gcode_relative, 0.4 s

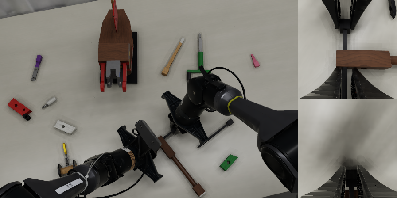R 291 -90 18, -13 22 -97, -87 -49 0, 13. L 248 -18 18, 31 -56 -77, -88 -48 0, 13. Camera 76 18 904, 33 -4 -94, -13 -99 0

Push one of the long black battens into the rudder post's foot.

T1 G91 G1 X-5.4 Y9.2 Z0.0 A0.0 B0.0 C0.0 S0.0
T2 G91 G1 X0.0 Y0.0 Z0.0 A0.0 B0.0 C0.0 S12.5
